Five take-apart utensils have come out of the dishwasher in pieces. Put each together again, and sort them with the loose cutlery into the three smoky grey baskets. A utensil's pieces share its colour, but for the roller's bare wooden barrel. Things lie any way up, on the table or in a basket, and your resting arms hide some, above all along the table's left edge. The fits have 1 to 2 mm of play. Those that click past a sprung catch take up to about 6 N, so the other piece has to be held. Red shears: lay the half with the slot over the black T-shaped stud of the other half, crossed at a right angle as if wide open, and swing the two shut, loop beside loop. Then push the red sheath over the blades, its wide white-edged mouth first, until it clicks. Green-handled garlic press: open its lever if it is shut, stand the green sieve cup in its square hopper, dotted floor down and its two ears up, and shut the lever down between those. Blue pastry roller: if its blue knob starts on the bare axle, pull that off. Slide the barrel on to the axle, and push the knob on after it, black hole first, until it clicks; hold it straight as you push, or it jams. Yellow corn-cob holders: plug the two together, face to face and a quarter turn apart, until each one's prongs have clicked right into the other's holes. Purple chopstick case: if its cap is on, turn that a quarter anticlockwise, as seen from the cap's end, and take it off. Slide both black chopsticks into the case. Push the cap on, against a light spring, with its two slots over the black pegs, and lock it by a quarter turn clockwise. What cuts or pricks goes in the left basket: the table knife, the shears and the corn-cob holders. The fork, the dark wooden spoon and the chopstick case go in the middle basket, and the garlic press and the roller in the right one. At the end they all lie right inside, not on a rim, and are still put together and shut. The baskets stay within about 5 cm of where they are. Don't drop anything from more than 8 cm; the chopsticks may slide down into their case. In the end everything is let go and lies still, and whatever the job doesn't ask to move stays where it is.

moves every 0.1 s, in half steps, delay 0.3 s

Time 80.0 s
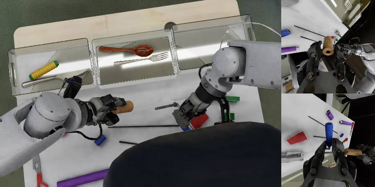C581 R525753260453566441429432481018e601651272 L486740273561577518552443564036e391660213

R484502502497500506490 L518496498
R488502501 L518494498500500496490
R488502501496498504490 L518492498501500494490
R486500500495498506490 L516494498
R486502502 L516494500500500496490
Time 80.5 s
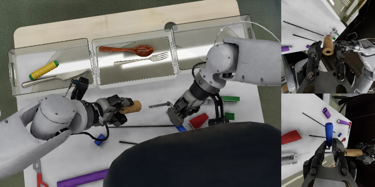C581 R521754262451562439432429482018e596655272 L491739272565574519548440564036e392662213

R492500501 L510496499
R496500500 L504498498
hold
R496498498
R496498498
